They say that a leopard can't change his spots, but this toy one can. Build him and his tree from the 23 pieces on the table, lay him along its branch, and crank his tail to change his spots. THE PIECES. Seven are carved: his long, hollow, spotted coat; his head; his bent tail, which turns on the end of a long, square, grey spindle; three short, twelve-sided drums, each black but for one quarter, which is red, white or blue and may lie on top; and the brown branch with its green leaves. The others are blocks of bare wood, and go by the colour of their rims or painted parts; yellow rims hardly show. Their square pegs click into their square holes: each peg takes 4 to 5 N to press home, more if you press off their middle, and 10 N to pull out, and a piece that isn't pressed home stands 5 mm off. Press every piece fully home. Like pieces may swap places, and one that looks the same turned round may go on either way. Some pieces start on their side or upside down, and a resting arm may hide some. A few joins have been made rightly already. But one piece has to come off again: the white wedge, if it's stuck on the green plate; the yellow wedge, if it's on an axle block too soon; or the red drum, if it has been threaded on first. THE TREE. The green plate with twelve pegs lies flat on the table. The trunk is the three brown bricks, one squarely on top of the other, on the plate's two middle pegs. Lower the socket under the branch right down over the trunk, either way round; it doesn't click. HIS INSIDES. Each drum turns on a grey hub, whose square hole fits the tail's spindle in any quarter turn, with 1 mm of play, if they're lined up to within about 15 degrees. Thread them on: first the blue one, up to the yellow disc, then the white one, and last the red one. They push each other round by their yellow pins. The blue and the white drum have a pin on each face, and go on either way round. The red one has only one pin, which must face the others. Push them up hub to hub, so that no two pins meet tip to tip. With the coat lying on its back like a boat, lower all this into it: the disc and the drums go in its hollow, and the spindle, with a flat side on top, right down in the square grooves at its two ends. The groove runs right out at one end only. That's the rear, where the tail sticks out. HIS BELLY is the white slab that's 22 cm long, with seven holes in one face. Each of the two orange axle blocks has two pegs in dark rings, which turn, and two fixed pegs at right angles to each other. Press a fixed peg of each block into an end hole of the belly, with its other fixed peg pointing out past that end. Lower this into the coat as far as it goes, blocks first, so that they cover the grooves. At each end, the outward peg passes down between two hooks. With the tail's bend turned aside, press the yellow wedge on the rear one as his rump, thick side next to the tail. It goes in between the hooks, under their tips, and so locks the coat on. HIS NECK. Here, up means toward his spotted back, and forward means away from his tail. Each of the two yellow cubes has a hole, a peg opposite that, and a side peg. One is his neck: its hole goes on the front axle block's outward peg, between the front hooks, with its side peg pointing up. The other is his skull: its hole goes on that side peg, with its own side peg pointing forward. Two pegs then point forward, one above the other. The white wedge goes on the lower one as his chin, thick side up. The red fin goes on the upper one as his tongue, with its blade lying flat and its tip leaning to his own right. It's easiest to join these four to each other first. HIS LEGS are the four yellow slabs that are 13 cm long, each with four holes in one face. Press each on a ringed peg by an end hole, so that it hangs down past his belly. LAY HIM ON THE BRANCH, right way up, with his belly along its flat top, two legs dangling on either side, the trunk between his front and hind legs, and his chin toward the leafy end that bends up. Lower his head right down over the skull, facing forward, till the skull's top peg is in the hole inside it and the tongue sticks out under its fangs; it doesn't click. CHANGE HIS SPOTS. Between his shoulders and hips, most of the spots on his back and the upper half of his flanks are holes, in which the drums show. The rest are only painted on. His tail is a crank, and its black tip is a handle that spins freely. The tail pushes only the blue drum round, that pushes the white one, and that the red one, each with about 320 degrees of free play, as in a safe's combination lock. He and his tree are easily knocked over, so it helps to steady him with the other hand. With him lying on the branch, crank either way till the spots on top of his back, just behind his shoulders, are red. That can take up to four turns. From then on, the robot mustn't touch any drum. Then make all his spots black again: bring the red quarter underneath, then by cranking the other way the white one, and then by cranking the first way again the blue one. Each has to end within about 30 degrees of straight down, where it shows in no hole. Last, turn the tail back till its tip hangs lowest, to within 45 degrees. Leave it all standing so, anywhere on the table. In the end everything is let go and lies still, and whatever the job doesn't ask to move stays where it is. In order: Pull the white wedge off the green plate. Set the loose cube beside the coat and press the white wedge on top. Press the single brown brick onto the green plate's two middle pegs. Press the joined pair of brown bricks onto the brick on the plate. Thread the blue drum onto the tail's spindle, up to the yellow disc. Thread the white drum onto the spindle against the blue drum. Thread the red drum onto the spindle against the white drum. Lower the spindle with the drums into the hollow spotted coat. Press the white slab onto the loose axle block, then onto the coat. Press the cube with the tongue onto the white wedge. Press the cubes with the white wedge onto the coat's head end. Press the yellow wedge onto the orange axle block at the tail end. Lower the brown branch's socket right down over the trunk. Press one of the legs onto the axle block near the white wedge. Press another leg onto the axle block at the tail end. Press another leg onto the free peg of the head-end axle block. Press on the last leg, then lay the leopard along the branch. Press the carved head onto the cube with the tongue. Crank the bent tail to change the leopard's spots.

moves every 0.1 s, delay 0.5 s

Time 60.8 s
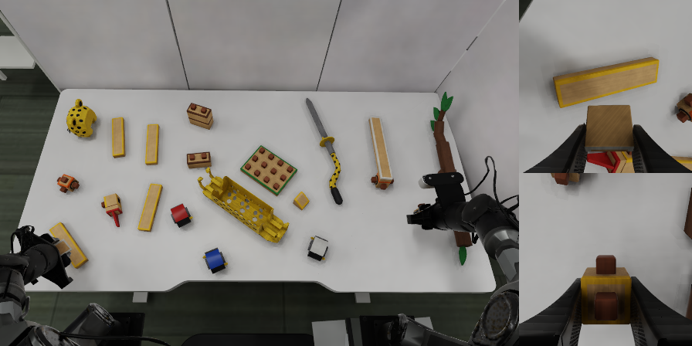C564 R598694317498595532599498512031 L391695296488587547440456567031

R478489519501491500490
R473489520501490500490
R466487523502488500490
R476490517501492500490
